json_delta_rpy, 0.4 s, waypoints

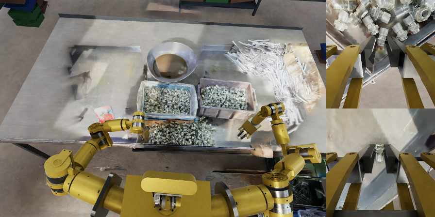R 454 -517 18, 0 0 -100, -75 -66 0, 17. L 371 171 22, 1 -1 -100, -63 -78 0, 18. Camera -91 15 1313, 49 3 -87, 8 -100 1

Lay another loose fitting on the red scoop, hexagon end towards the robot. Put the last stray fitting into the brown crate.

{"right": {"position": {"x": 1.8, "y": 1.4, "z": 58.2}, "rotation": {"roll": -0.1, "pitch": -0.3, "yaw": 0.6}, "grip": 0.00}, "left": {"position": {"x": 2.7, "y": 11.3, "z": 49.6}, "rotation": {"roll": 0.5, "pitch": 0.4, "yaw": 0.9}, "grip": 0.00}}
